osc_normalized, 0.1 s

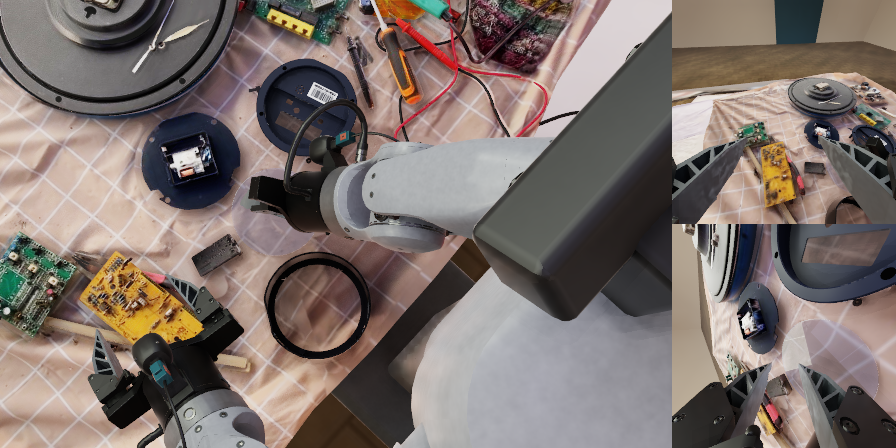R 286 32 33, 54 38 -75, -61 -43 -66, 31. L 265 198 208, 82 -11 -57, -13 -99 0, 83. Camera 87 112 1139, 11 -11 -99, -73 -68 0

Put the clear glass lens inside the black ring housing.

[0.004, 0.003, -0.013, 0.000, 0.000, 0.000, 0.27, 0.000, 0.000, 0.000, 0.000, 0.000, 0.000, -1.00]
